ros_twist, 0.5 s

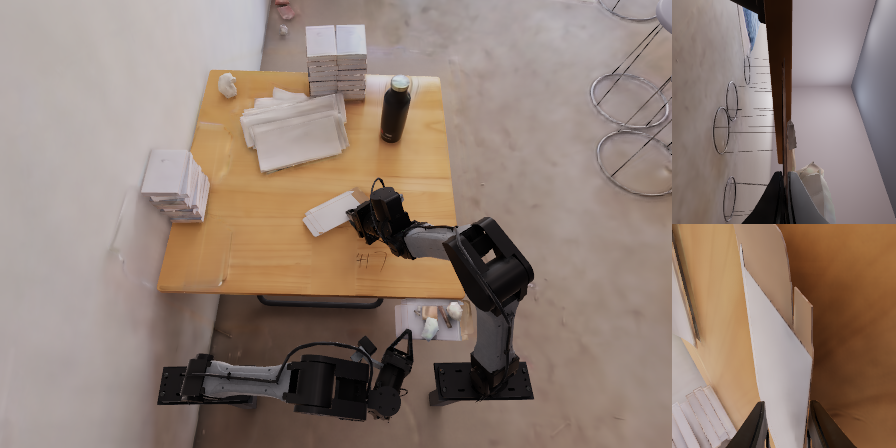R 412 -27 41, 57 54 -62, -54 -32 -78, 21. L 108 -151 -6, 90 -43 -1, 1 -1 100, 3. Camera -110 16 986, 47 0 -88, -1 -100 -1

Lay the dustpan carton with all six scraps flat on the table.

right_twist: {linear: {x: -0.050, y: -0.029, z: 0.006}, angular: {x: -0.06, y: 0.09, z: 0.00}}
right_gripper: {position: 0.021}
left_twist: {linear: {x: -0.010, y: 0.003, z: 0.047}, angular: {x: -0.03, y: -0.01, z: -0.01}}
left_gripper: {position: 0.000}
